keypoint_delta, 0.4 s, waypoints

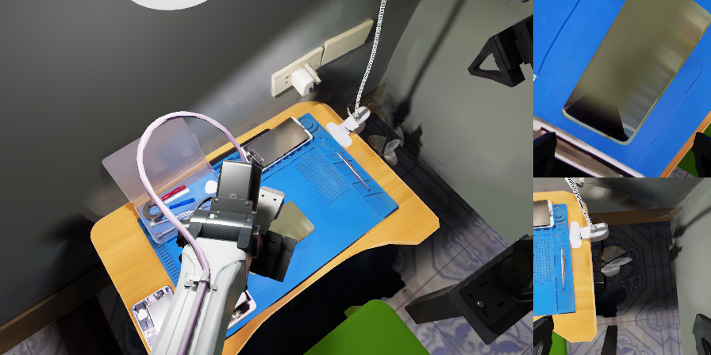R 336 401 385, -24 88 41, 85 -2 53, 90. L -20 631 165, 15 97 21, 93 -7 -36, 89. Camera 707, 0 90 43, 100 0 0

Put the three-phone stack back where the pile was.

R500500500 L471490472465500581465500450
